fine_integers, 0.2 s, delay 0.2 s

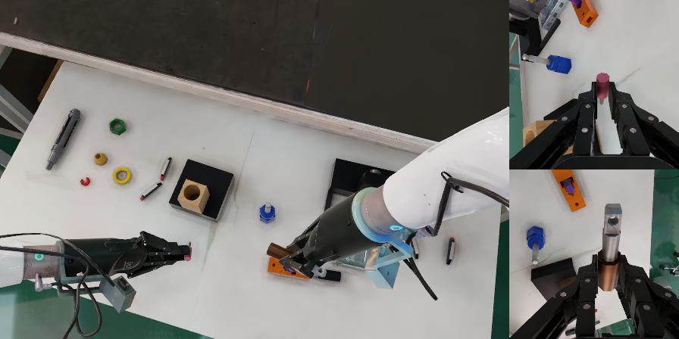R 347 -34 222, -16 36 -92, -93 27 26, 22. L 334 179 76, 30 -77 -56, -62 28 -73, 13. Camera 232 5 931, 34 7 -94, 20 -98 0
34716,-3365,22185,-17472,24389,5973,2180,33369,17858,7560,11428,-24735,14512,1284

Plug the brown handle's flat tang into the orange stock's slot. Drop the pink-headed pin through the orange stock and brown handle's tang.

34346,30,17675,-18722,22980,5955,0,30820,14593,7094,11688,-23533,14882,0
